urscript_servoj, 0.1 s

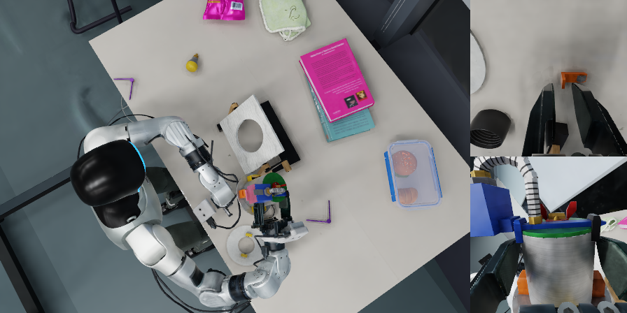R joints -30 -59 -24 12 90 61 53, 302 -189 297, 45 85 26, 76 -21 -62, 71. L joints -101 0 -93 21 -3 3 -73, 210 -113 33, 0 0 -100, -9 100 0, 17. Camera 157 -260 1229, 12 20 -97, 85 -53 0
servoj([-0.5229, -1.0381, -0.4265, 0.2143, 1.5621, 1.0663, 0.9262]) # right
rq_move(37) # right
servoj([-1.7599, -0.0016, -1.6211, 0.3738, -0.0523, 0.0500, -1.2698]) # left
rq_move(203) # left

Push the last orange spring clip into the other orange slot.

rq_move(77) # right
servoj([-1.7429, -0.0142, -1.6418, 0.4005, -0.0449, 0.0384, -1.2587]) # left
rq_move(204) # left
